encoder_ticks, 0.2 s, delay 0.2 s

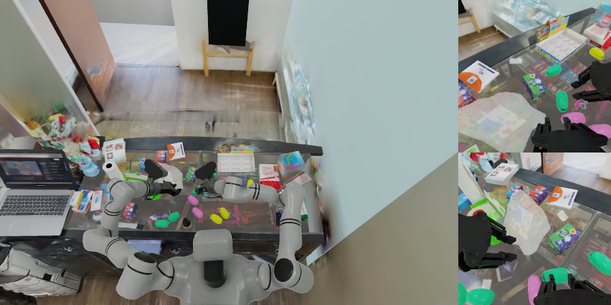R joints 81 88 -125 -91 -116 -69 226, 407 92 73, 39 44 -81, 67 -74 -8, 27. L joints -33 -81 69 110 105 104 -177, 389 195 97, 43 -41 -80, -66 -75 3, 30. Camera -145 -20 1156, 57 -2 -82, 1 -100 3
2970,3049,628,1010,726,1257,4618,27,1671,1128,2832,3298,3241,3228,36,30

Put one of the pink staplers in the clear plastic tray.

2975,3069,593,924,656,1249,4663,30,1814,1145,2736,3296,3112,3263,239,30
